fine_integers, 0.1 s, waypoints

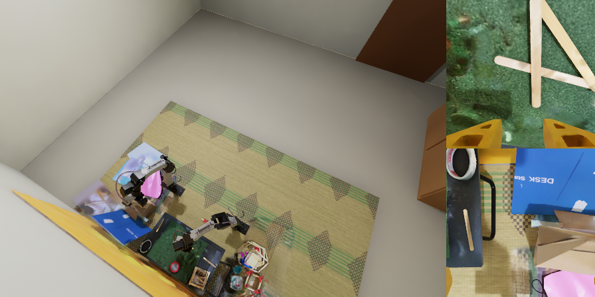R 272 -351 308, 48 1 -88, 0 -100 -1, 94. L 330 89 91, 16 -5 -99, -97 -19 -15, 26. Camera 327 378 1814, -42 -24 -87, -49 87 0
27155,-35132,30779,-30320,52,-7810,9400,32951,8865,9060,-23560,19586,-2427,2601

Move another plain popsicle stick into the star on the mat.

27168,-35130,30795,-30316,54,-7825,9400,32854,16813,11223,-22747,20759,-2515,2946
